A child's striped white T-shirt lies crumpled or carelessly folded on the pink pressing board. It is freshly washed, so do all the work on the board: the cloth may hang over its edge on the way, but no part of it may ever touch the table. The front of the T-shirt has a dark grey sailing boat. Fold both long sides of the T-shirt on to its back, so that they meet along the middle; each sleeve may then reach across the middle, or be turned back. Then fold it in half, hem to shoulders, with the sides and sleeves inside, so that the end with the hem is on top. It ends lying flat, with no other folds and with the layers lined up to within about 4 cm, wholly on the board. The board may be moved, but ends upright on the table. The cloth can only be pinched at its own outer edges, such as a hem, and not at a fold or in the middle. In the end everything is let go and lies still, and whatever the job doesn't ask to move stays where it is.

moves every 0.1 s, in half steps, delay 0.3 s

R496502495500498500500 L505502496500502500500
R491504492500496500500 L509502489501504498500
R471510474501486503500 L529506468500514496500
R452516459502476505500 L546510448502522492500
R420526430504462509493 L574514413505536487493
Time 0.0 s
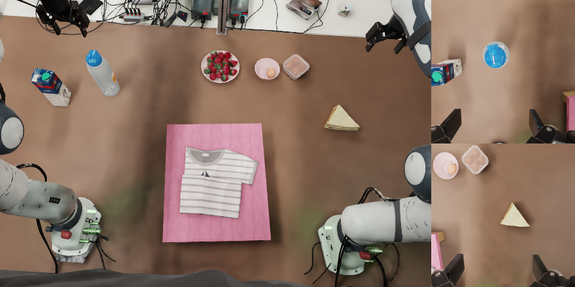C569 R639709404496600495600504498088e633657290 L386721427501600491599498489087e371660316

R395530406508452514493 L594516386507548483493
R375536384511442518488 L610520358511556481489
R366540367513438519494 L616522343514560480495
R364544359515434518490 L617526334515564478490
R364548359517434519495 L615530333516564477494
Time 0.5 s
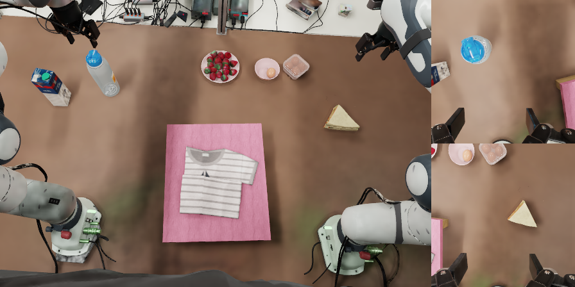C569 R628714398493600493598508517081e632657284 L397725418504599490596493472080e371658309

R366550360517434519490 L614532335517564478490
R368550364519434520495 L614534339519564479495
R369550366520436518490 L614532344519564479491
R370550369521436519495 L615532345522564478495
R370548369522436517490 L613530348522562478491
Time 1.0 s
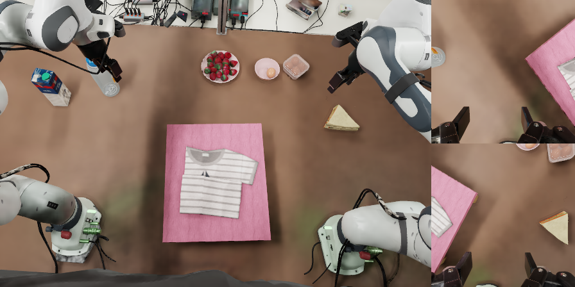C569 R603721376485599495581515556068e633657262 L422730390513599492576484437067e367657286

R371548370524436518495 L612530350523562479495
R373546371524436518491 L612528350523562479490
R375546372524436518495 L611528352523562479495
R381544378524438518491 L607526359523560479491
R386540385525442516495 L603524367525558480500
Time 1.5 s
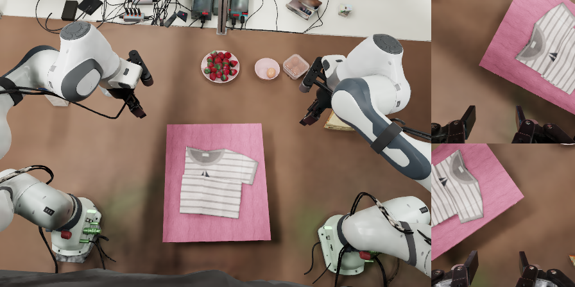C569 R577730354477597496549515586056e640661246 L447736362522597495543485411056e359660271

R405534403523452516493 L584518391521548482494
R423526417520460514500 L567514409518540485500
R452516443515472511500 L542506441514528487500
R471508463510482510500 L524500465510520490500
R487500479507490508500 L509496484507512492500
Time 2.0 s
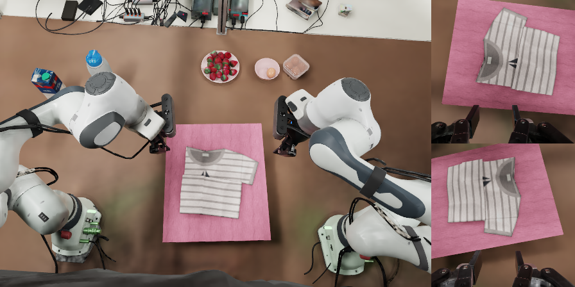C569 R554739334470595499513505599046e648665240 L468742337530595497508495400045e353662267

R493496487505494507500 L501492494504506493500
R497494489503498506500 L500492496503504495500
R497494489503498506500 L499492497503504495500
R497494489503498506500 L499492497503504495500
R497494489503498506500 L499492497503504495500
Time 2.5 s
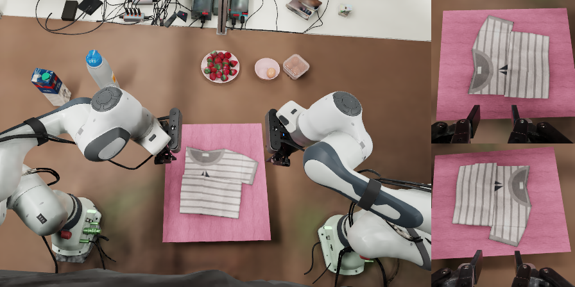C569 R550741329468595499503502600044e650665240 L473743331533595498499499400044e352663267

R500494488 L497492496
R500496491 L496494495
R501498494 L496496495
L497498498
hold
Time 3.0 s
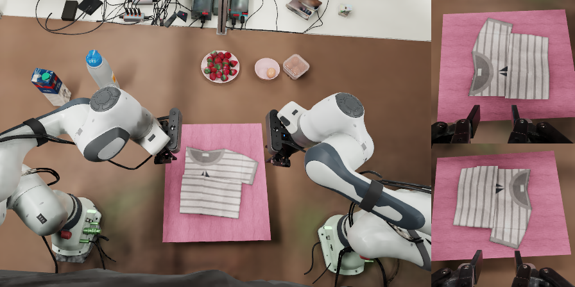C569 R549740328466594500502501600044e651666239 L473743331534594498497499400044e351663267

hold
hold
hold
hold
hold
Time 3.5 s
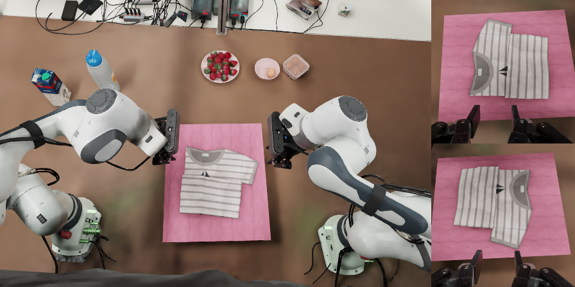C569 R549740328465594501502500600044e652667237 L473742331535594499497500400044e350664265

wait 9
R497496501
R497496501
R499496502
hold
hold
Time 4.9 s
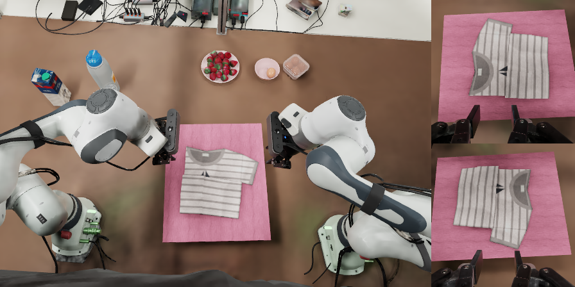C569 R549741328466594501502500600044e652667238 L473742331535594499497500400044e350664266

hold
hold
hold
hold
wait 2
R498508492499502497500 L493502505498502499500
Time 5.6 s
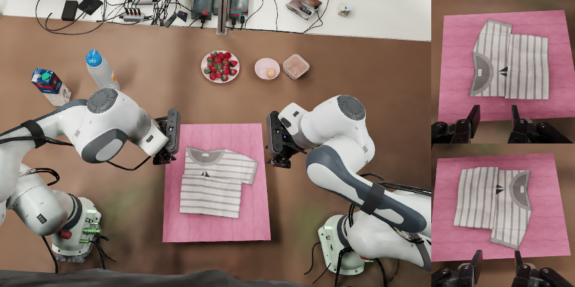C569 R549740328466594501502500600044e651667238 L473742331535594499497500400044e350663266

R492514486 L486504508498504499500
R472544459497502489500 L461510528497516496500
R455570438497504485500 L438518545497524494500
R434604410497508477500 L407526563495534488500
R420628393497510473500 L388532572494540485500
R415640386496510470500 L384530568493542484500
R415644383496510470500 L391526558495540484500
R417636391495510472500 L414518539496532486500
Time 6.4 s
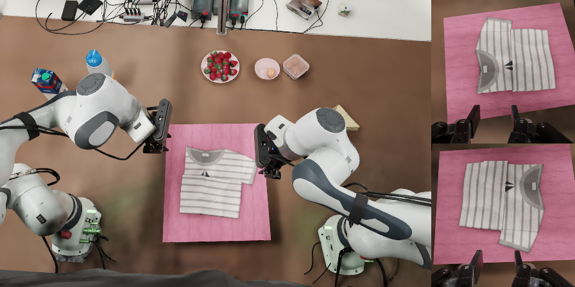C569 R542749319473596499502502600044e647665240 L465744341538592493484500401044e348663269

R415624399495510472500 L435512525499526490500
R425602421498508476500 L459508507500518496500
R434586442498508478500 L476508498501512498500
R450558470499506486500 L486506492501508503500
R466538488500506491500 L490506490501504503500
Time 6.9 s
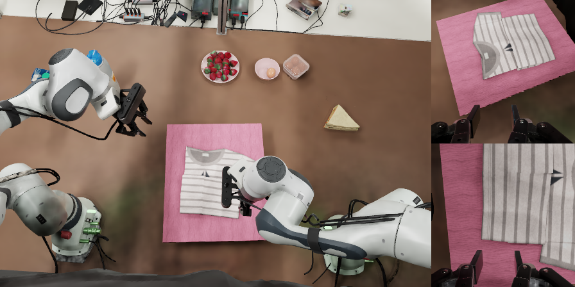C569 R528774295492600497506503600044e633659250 L449748354546587482464500407044e344663274

R480520503503504495500 L491506488
R491508511506504497500 L490506490
R499502513508504498500 L490506490
R504500514510504499500 L492504491
R504500514510504499500 L492502493
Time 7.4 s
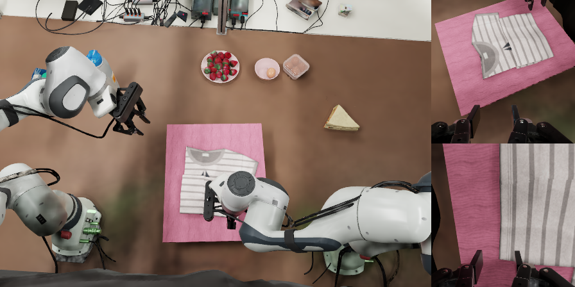C569 R520784287499600493508507599044e620657264 L447748354546587481461500408044e344663274

R506500515510504499500 L493500496
R505500512510502499500 L495500497
R504500509507502499500 L495498497
R505500507 L497498496
R504498505 L497496496
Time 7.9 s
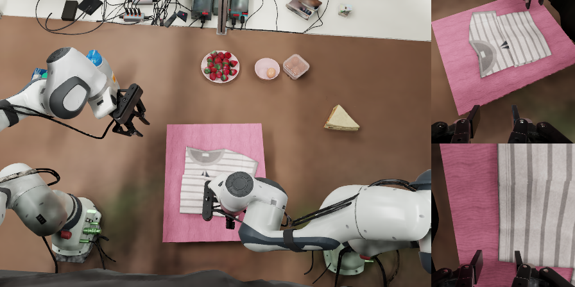C569 R519784288500600494509506599044e619657264 L447749353545587480460499408044e343663274

R504498505 L497496496
R505498503 L499496497
R505498503
R505498503
R506500501
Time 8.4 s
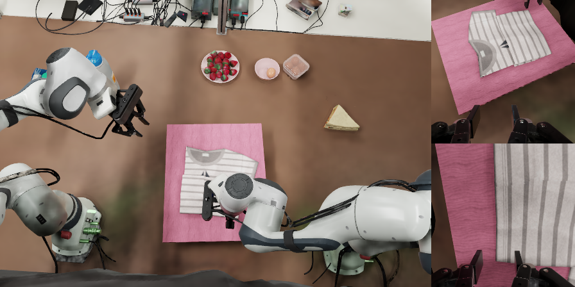C569 R519784289500600496509504599044e619657264 L446749353545587480460500409044e343663274

R506502501
R504502500
hold
hold
hold
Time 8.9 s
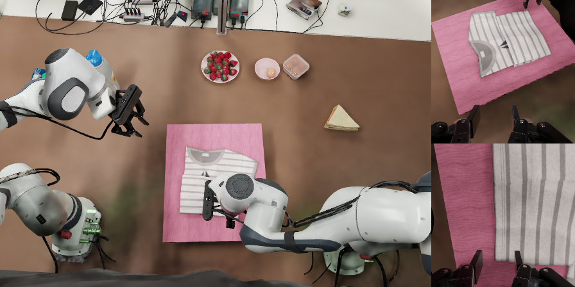C569 R520784289500600497510503600044e619657263 L446748353545587480460500409044e343663273

hold
R496520495
R493540492498502499500
R493548492
R492558489
R490558490493502501500
R489554491491502500500
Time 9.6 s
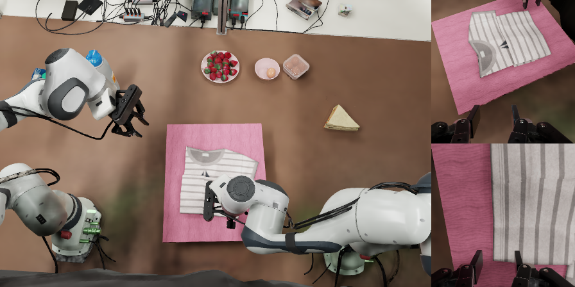C569 R520786289499600499510501600044e619657264 L446748353545587480460500408044e343663273

R489548491491502500500
R487544490491500500500
R487542490491500500500
R488540489491500500500
R490538490491500500500
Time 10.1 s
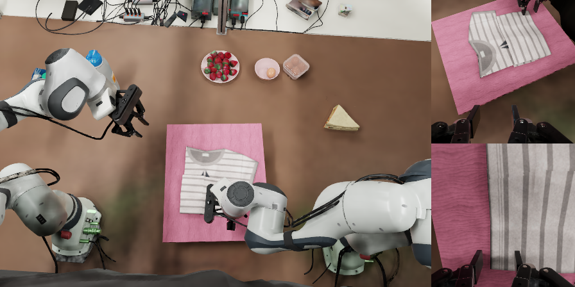C569 R521793289500600501511499599044e615658270 L446748353545587480460500408044e343663273

R490536490491500500500
R492532491493502501500
R492530491493502501500
R492526491493502501460
R493522492491500500460
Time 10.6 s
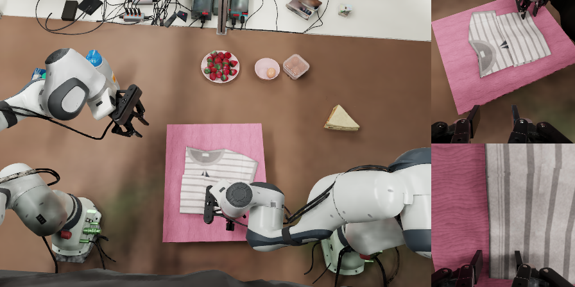C569 R520798289500600500510500599044e612658275 L446748353545587480460500408044e343663273

R492522489491500500460
R496524482489500499466e478508543
R497526480488500498471
R498524483488502498477
R500524488488502498482
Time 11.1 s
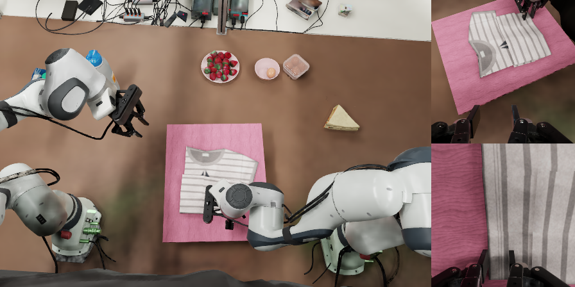C569 R520798290499600502510498599026e612658276 L446748353545587480460500408044e343663273

R500524491488502498486
R501524494488502498489
R501524494488502498489
R501524494488502498489
R501524494488502498490
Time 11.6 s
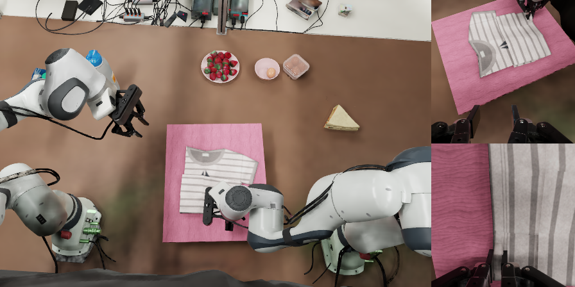C569 R519798289499600502510498599012e611658276 L446748353545587480460500408044e343663273

R501524494488502498490
R501524494488502498490
R500524491488502498490
R500524491488502498490
R500522491488502498490
R500522491488502498490
R500522491488502498490
R500500500500500500490
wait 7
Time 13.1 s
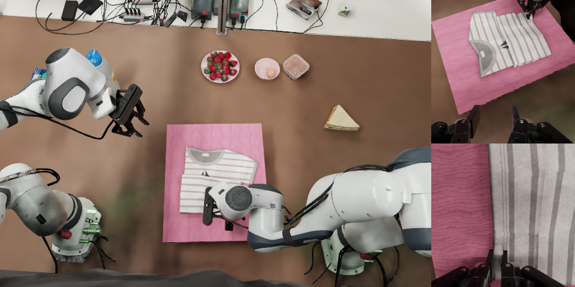C569 R519798289499600502510498599012e611658276 L446748353545587480460500408044e343663273

R501492503 L498498499
R503484504 L499496497
R506452510500504500490 L499488493
R510420515 L500480488500498500500
R514372524501504498490 L498468478499494502500
R514332528503506499490 L499458469499492502500
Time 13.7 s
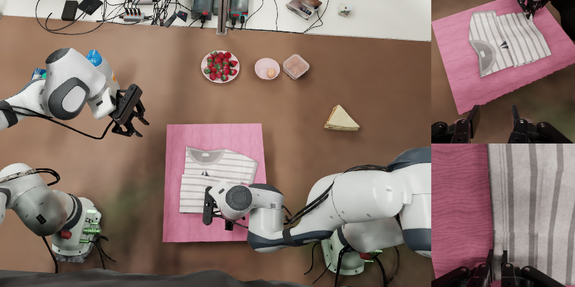C569 R519798289498600502511498599012e612658274 L446748353545587480460500408044e343663273

R511302525501508503490 L495446460499490502500
R509290517500510504490 L492438454500490500500
R511288513497514505490 L491428447501488498500
R511294509493516505490 L490420441503486499500
R511300509490520506490 L490414437503484499505
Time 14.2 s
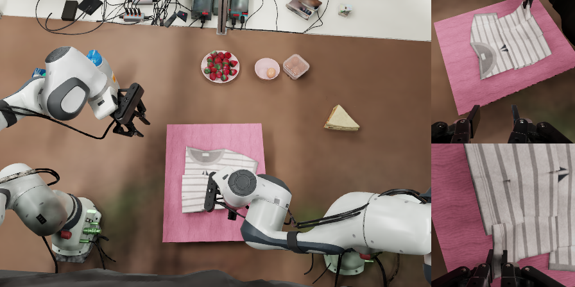C569 R523776296501600503519497598012e622658256 L448744351544588482463499407044e342664271

R508302509487526507490 L489410434503484499505
R506304510487534507490 L488406431501482498507
R506302515488538505490 L488402431500482500500
R507300520489542503490 L489398430500480500500
R508300527489546503490 L493394427501480498500
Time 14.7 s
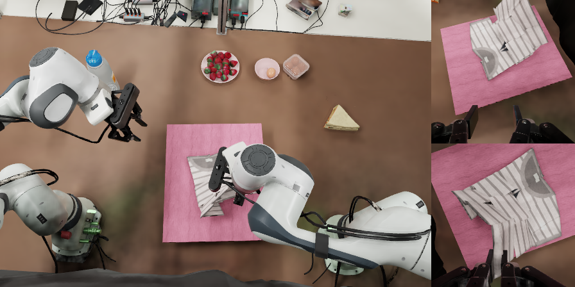C569 R527740302501600506533495594012e633662243 L449729342545588486472499404050e337669262

R510298531492552502490 L494390425501478498500
R508296534492556502490 L494386421501478498500
R503298531492560502490 L493380418499476497507
R498298531490562501490 L494376416499476497507
R493320533488558500490 L496384422497478496508
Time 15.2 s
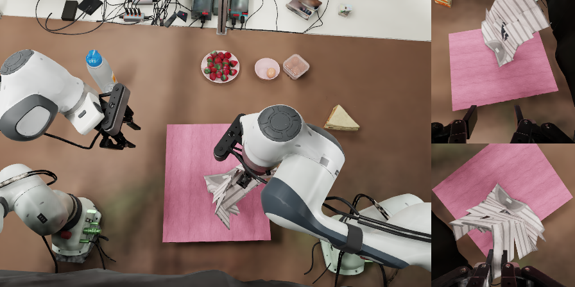C569 R530706304499600504561498579012e631662244 L449710330545589493484500401052e334675254

R489342533488554500490 L497392427498480495500
R489396533487540502490 L497418443497486496500
R489440531487530502490 L498440455497490496500
R495484529489516503490 L496466470496494495500
R499512522491506500490 L496484479496498495500
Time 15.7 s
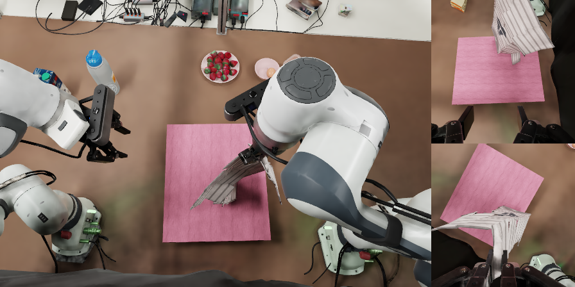C569 R532674306500600505588498548012e623659253 L450689317546589501499501400060e334679250

R502518517494502499490 L494494485495500497500
R501518514 L494496485495500497500
R499512513 L496496486495500497500
R499506513 L496496486496502495500
R499502513 L498496487496502495500
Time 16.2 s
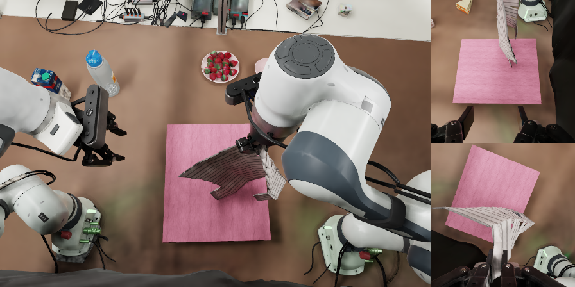C569 R531672308500600501592499539012e621658259 L450684314546589503503502400060e334679249

R498500512 L497496489
R498500512 L495498493
R498500512 L495498497
R500500512 L496500500
R501498510
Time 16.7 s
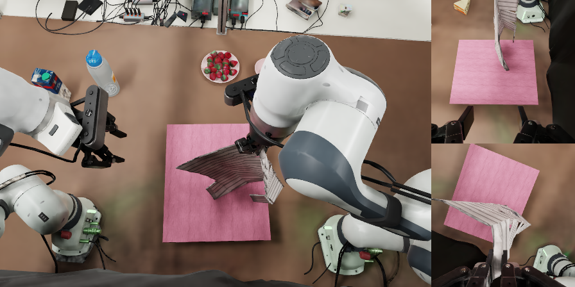C569 R531673308501600501592499539012e621658259 L450684313547588501502500400060e335679248

R502498505 L499504502
L501506503
R497500498496494503490 L502506501
R496500495496494503490 L502504501
R496500495
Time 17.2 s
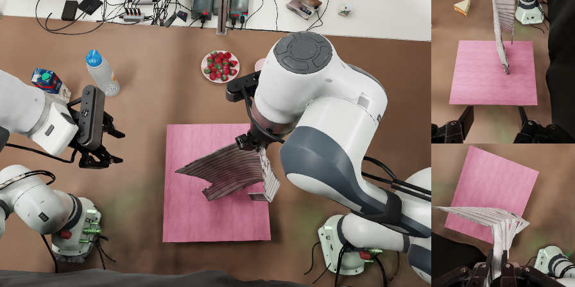C569 R531673310500600501593500537012e621658260 L449683312548588501503500400060e334680248

R496500495
R496500495
R497500498
hold
hold
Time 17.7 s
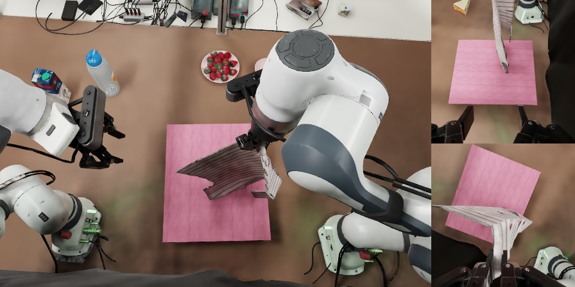C569 R531673310499600500592501539012e621658260 L449684312548588501503499400060e334680248

hold
hold
hold
hold
hold
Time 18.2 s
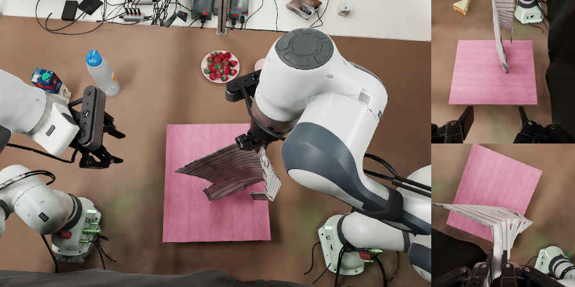C569 R531673310499600499592501540012e621658260 L449684312548588501502500400060e334680248

hold
hold
hold
hold
hold
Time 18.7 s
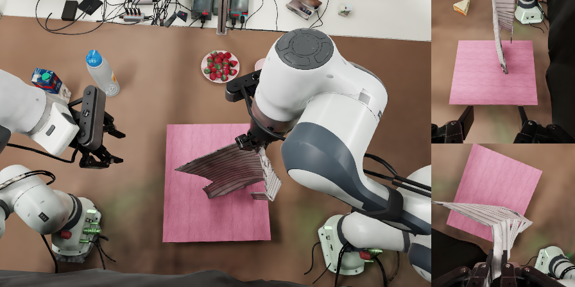C569 R531673310499600499592501540012e621658260 L449683313548588501502500400060e334680248

hold
hold
hold
hold
hold
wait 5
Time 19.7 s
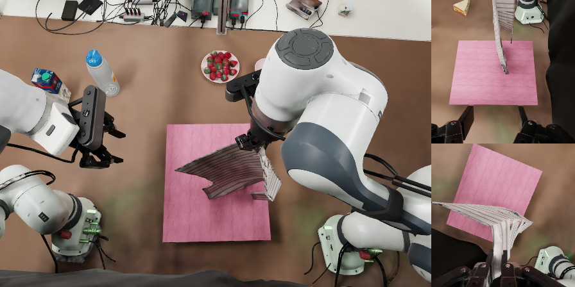C569 R530673310499600499592501540012e621658260 L449683313548588501502500400060e334680248

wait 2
L507504499499498502500
L514510499499496502500
L543528497499490506500
L570544494499484511500
L603564489497476514500
L624574492495470518500
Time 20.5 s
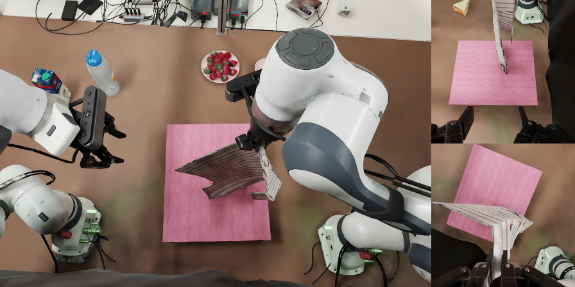C569 R530673310499600499592501540012e621658260 L450684313548588501502500400060e335679248

L632582499494466519500
L634582502494466519500
L622580507495472518500
L611574507495476513500
L586564510493484508500
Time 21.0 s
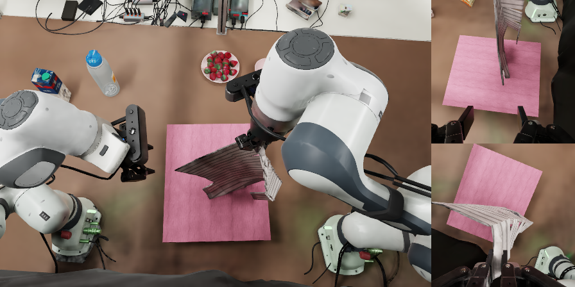C569 R530673310499600499592501540012e621658260 L467697309541591507515501401060e342676247

L569560512493490505500
L550548510494494503500
L538544510495494502500
L528532507496494503500
L520522505497494501500
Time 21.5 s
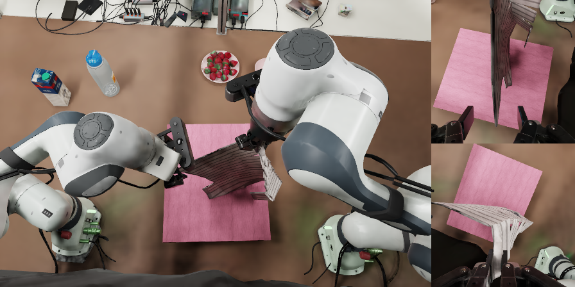C569 R530673310499600499592501540012e621658260 L483712310534593510525502403060e355670250

L516510504497494501460
L512504502497494501460
L511502501497494501460
L511502501497496501460
L511502501497496501475
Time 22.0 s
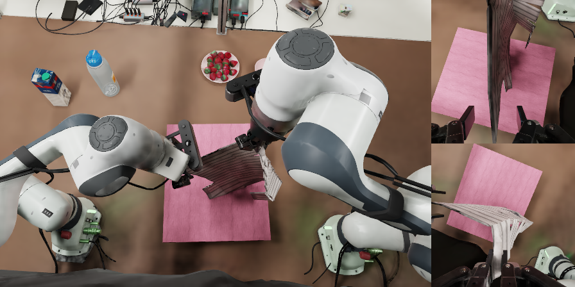C569 R530673310499600499592501540012e621658260 L486717311534593510525501403050e357669251

L511500501496496503483
L510500503496496503487
L509498500497498501487
L509496500497498501487
L505494498
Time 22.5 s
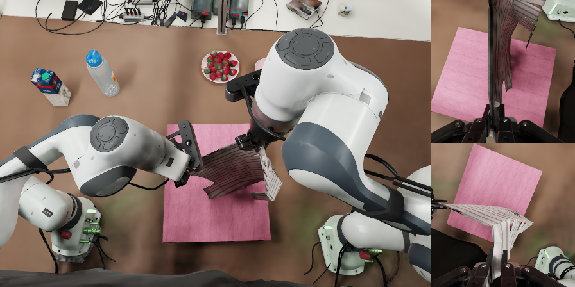C569 R530673310499600499592501540012e621658260 L487718311534593510526501404013e357669251

L504496497
hold
hold
L496500500
L494500499
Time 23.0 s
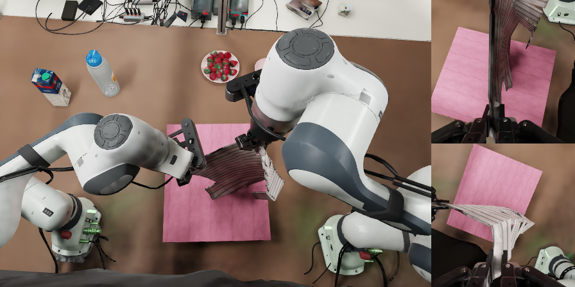C569 R530673310499600499592501540012e621658260 L488718311534594510528500404013e359668252

L494500499
L496500500
L496500500
L496500503
L496500503
hold
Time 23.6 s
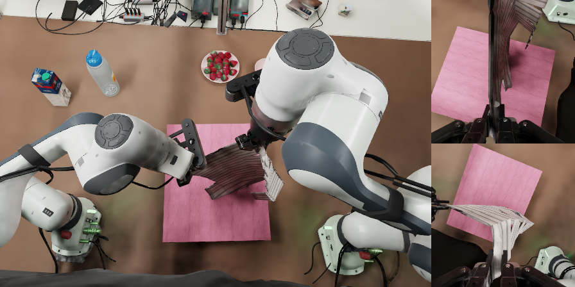C569 R531673309499600499592501540012e621658260 L488718311534594509528500404013e359668252

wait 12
R500502496 L496494495497496501490
R500502491500502500490 L496488491495490502490
R500504475499506502490 L493466471482472508490
R500506459497510505490 L493446452473454512490
R499508433495516509490 L494418430462430522490
R502510416497520510490 L500400415455414527490
R507516405496522511490 L509388406454402533490
